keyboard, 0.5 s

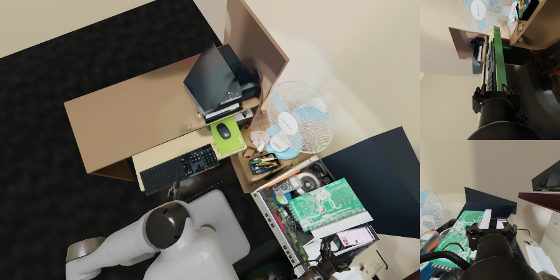R 569 881 -197, 80 24 55, 57 -2 -82, 88. L -177 1041 84, 15 18 97, 9 98 -20, 50. Camera 1022, 0 96 28, 100 0 0

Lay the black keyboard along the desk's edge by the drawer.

L> r8 x50
